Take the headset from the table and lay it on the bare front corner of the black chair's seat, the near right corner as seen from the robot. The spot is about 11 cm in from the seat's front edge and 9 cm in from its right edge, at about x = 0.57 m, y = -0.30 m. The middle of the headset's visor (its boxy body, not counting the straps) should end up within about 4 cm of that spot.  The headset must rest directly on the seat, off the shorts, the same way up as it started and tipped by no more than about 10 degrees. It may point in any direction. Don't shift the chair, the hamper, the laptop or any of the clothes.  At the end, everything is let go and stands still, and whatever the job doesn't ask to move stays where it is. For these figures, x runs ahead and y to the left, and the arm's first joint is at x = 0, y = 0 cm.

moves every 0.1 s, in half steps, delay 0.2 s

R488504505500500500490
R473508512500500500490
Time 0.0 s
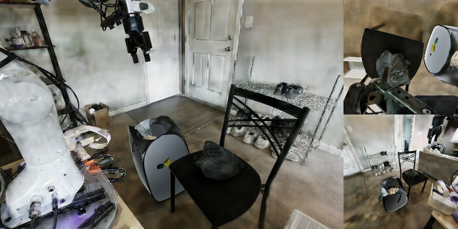C527 R469537430516598491436518575088e385459343

R448516521500498502492
R427522530
R399532533499498506500
R381538531499496506500
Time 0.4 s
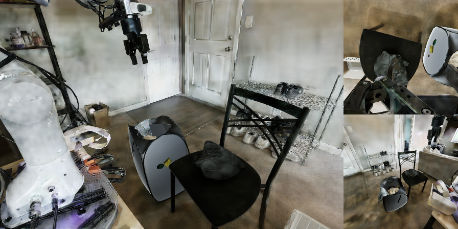C527 R464539433516598490435518574078e384459343

R361544526499494510500
R348548518499494512500
R341554506499492512500
R338556495499492514500
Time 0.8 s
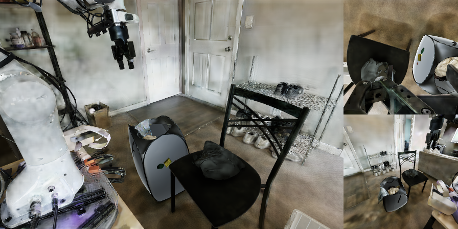C527 R445546439510599490431514571078e383459341

R341562482499492514500
R346566474501492514500
R355576465501492514500
R361582459503490514500
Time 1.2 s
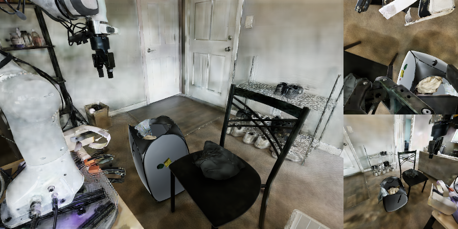C527 R419556439501599488425509566078e382460337

R374594453503492512500
R384604449503494510500
R406608451503496506500
R426610455504496504500
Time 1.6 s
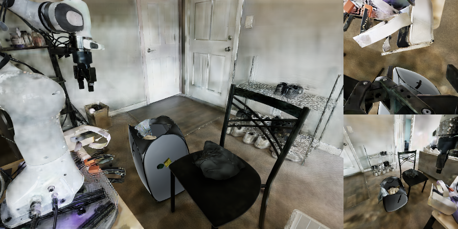C527 R397570433493599486421503561078e382461333

R453600468
R470590479502500502500
R483570490
R490556499
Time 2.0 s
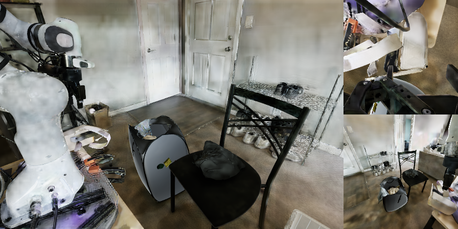C527 R388585427492599487419501559078e383461333

R491534505
R493520505
R493508505
R493502505
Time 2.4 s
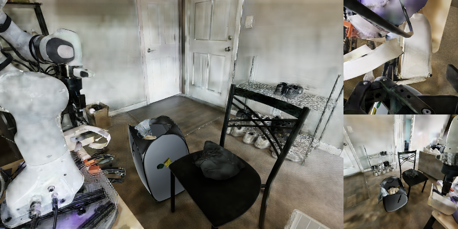C527 R387592426491599486419501559078e385460337

R495500508
R495500508
R495500506
hold
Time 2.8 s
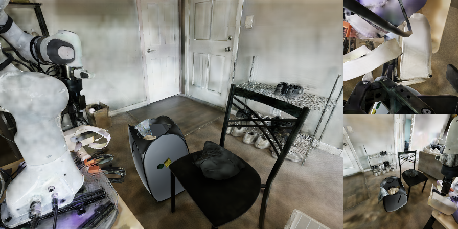C527 R387592426491599486419501559078e385460338

hold
hold
hold
hold
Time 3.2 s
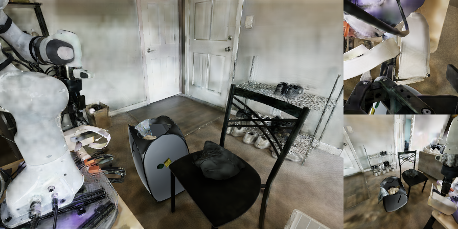C527 R386592427491599487419500559078e385459338

R498514500
R494526499
R492548497
R488566495500502500500
R490572495
R491572493
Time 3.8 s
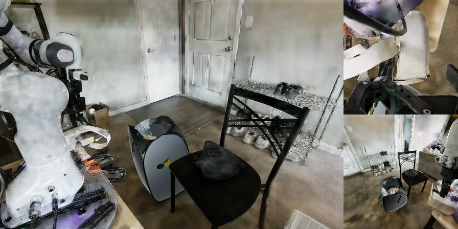C527 R386597427491599489419500559078e386459342

R492560495
R494548497
R496530500
R500518500
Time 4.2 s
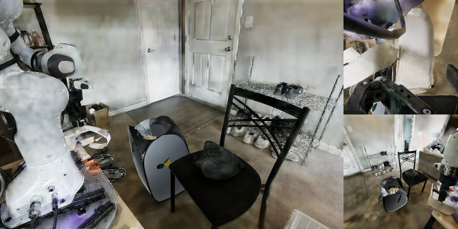C527 R384606426491599489419499559078e389457351

R502508500
R504502502
R504500502
R504500502
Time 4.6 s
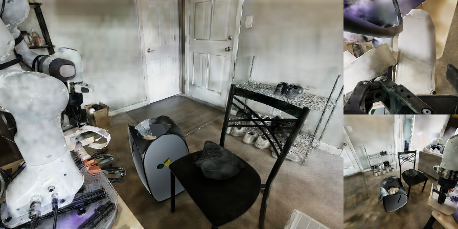C527 R384608426490599488419499559078e390457355

R504500502
R504500502
R504500502
hold
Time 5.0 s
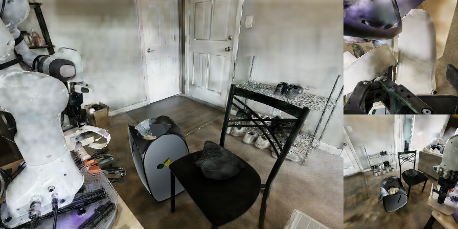C527 R384608426490599488420500560078e390457355

hold
hold
hold
hold
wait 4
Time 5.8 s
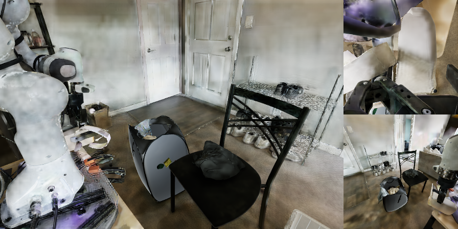C527 R384608426490599488420500560078e390457355

hold
R500506500
R500512500
R500514500
R500518502
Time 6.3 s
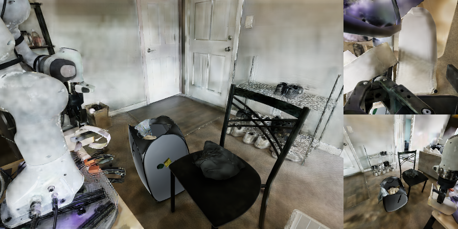C527 R385609426491599487420500560078e390457356

R500522502
R498522502
R498522502
R498522502
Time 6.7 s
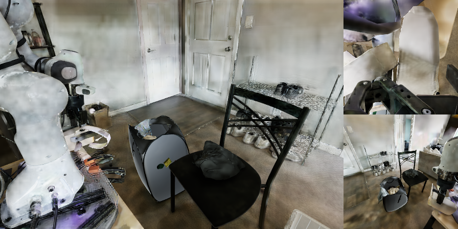C527 R385611426491599487420500560078e391457359

R500520502
R500520502
R500522502
R500520502
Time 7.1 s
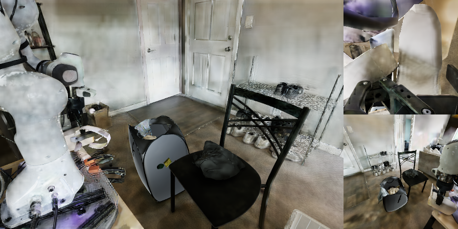C527 R385614426491599487420500560078e393457364

R498522502
R498522502
R498520502
R500516500
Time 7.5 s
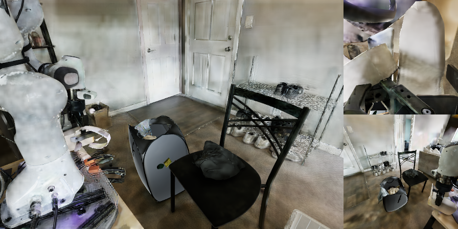C527 R385616426491599487420500560078e395457368

R500510500
R500506500
hold
hold
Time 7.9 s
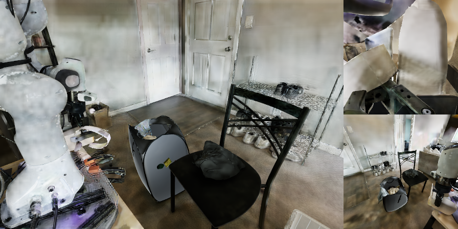C527 R384618426490599487420500560078e396458371

hold
hold
hold
hold
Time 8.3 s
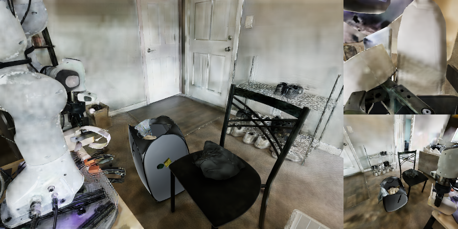C527 R384618427490599488420500560078e396458371

R502500498500500498460
R502500498500500498460
R502500496500500500460
R502500498500500500460
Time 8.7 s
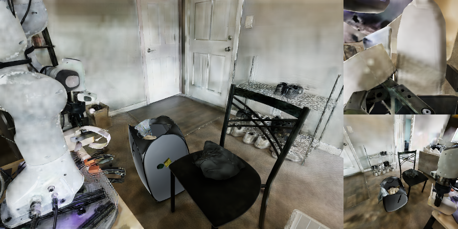C527 R384618427491599488420500560068e396458371

R502500498500500500460
R502500498500500500460
hold
hold
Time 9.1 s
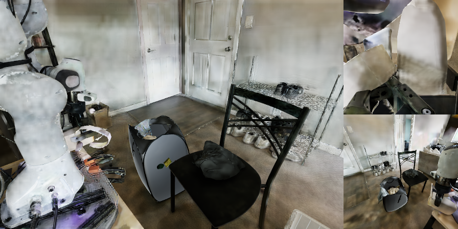C527 R384618427491599488420500560068e396458370

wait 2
R502486498
R502474498
R502452498
R500430498
R500418502
R497414506
R493430505504496500490
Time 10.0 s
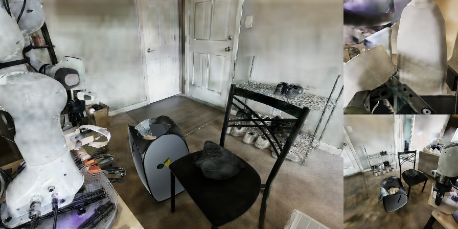C527 R385615426490599486421501562068e394457365

R491448505504496502490
R490464503
R490474501
R488478501500496504490
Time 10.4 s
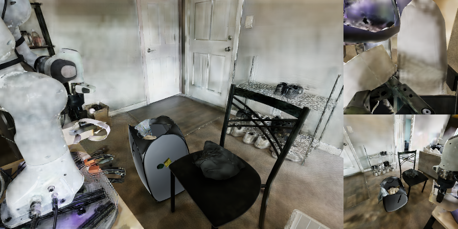C527 R386609426493599488421502561068e390457356

R488478501499496506490
R488480505
R489484507
R493488507
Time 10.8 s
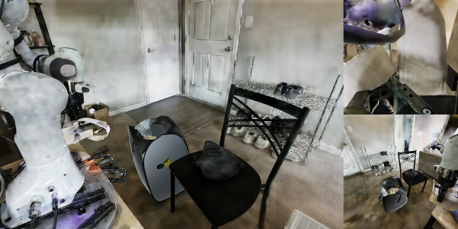C527 R385608426491599487421501561068e389457354

R495494506
R498500504
hold
hold
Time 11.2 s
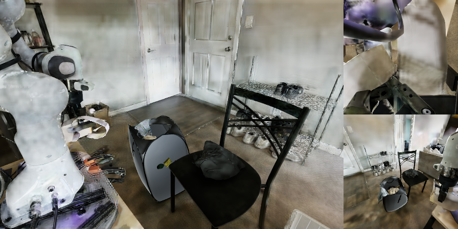C527 R385605426491599488420500560068e389457351

R498504500
R510498505
R519492510
R538482520500502500490
R558476527
R583474538500504496490
R601472541500506496490
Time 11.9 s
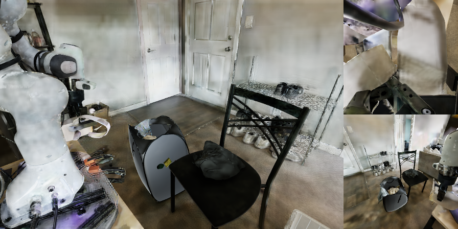C527 R387604428489599488421498561068e389457352

R622476547498508496490
R634482548498510496490
R652494550498512496490
R662506551496516498490
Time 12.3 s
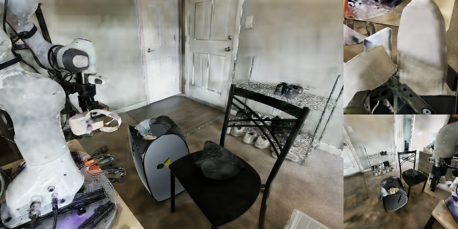C527 R403599435490599490424499564068e392457355

R671520545496518500490
R675530544496520500490
R677538536498522500490
R680546532498522500490
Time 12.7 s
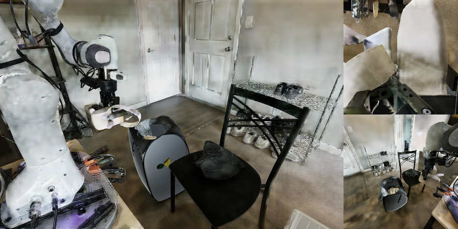C527 R428598440491599491431500572068e400457363

R679552524500524498490
R679556518502524498490
R678562510502526496490
R677566502502526496490
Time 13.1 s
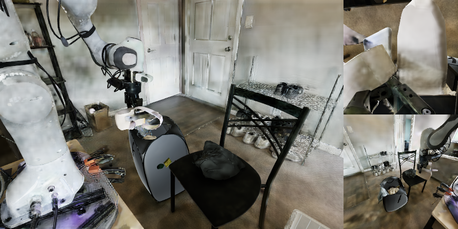C527 R456603442489599492442500581068e415459372

R675570494502526496490
R672572485502526496490
R671576477502524496490
R669580471503524494490
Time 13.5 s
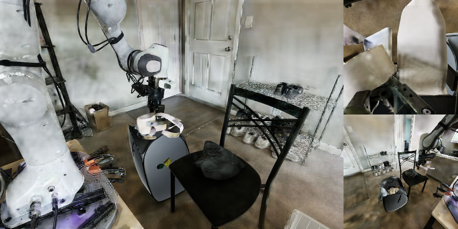C527 R482610438488599494455500590068e430465378

R666584465501524494490
R662588460501524494490
R657594454501522494490
R653600449503522494490
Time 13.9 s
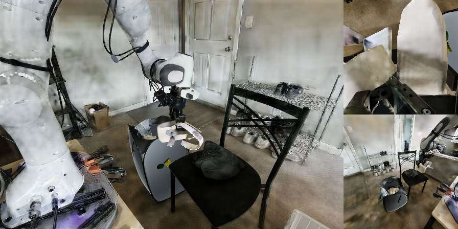C527 R507619429489599496470500595068e445473381

R648606445502522496490
R644612443504520496490
R638618440504520496490
R632624440504518496490
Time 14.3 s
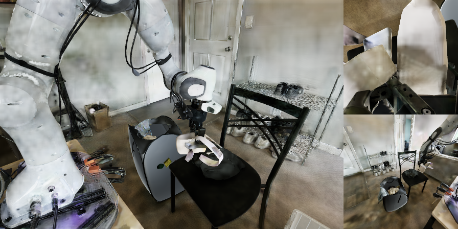C527 R529630417490599497482501598068e458485381

R624634441504516496490
R618644442504514496490
R605652449504510496490
R594658454504508498490
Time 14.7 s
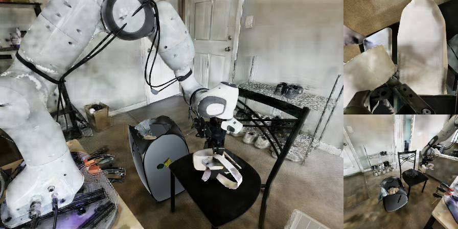C527 R547646404490600498491501600068e471501378

R577658467504504498490
R564654476
R547642488
R534630497
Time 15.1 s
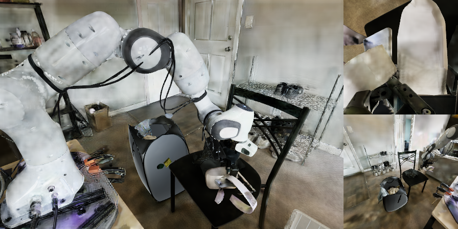C527 R558663395491600498494501600068e479518375

R522612504
R515598509
R509578511
R505564510
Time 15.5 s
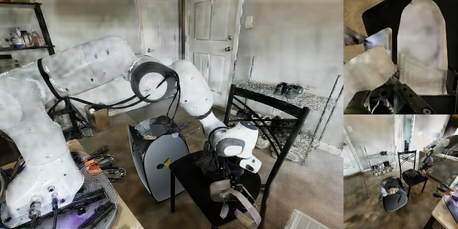C527 R564680392492600499494501600068e482537374

R501546510
R497532508
R495524508
R493520507
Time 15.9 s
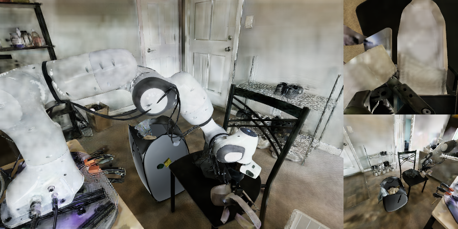C527 R565686392492600499494501600068e482544373

R491520507
R488522505
R488520505
R491516505
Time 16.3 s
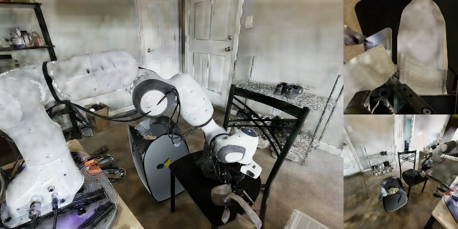C527 R565686393492600499494501600068e481546373

R495510508
R495510508
R495508508
R495508508
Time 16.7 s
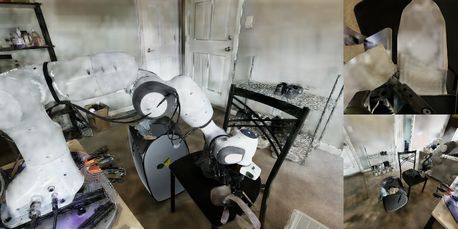C527 R565687392492600499494500600068e481547373

R495506508
R495506506
R495506506
R496506504
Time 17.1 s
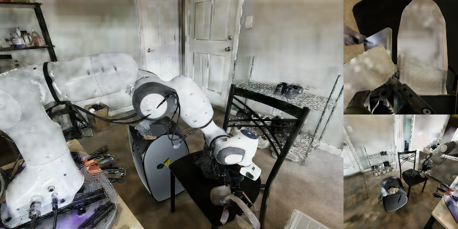C527 R565688393491600500495500600068e481547373

R496506502
R496506502
R496506502
R496504502500500500514
R496504500500500500513
R496504500500500500513
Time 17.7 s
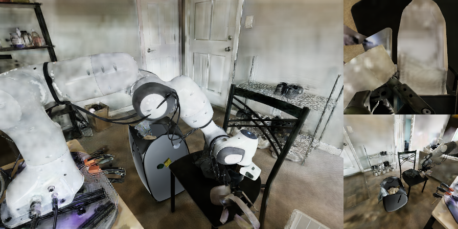C527 R565688393491600500495499600068e481547373

R498502496500500500508
R505496488
R509492489
R509478489
